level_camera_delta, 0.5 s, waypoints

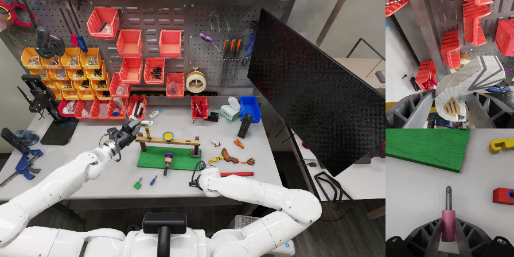R 78 997 424, -8 92 39, 98 0 19, 16. L -228 750 616, 55 7 83, 14 -99 -2, 34. Camera 1046, 3 78 62, 100 -3 0

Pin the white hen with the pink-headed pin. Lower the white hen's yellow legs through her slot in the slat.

R500500500500500500484 L499511501500501499466
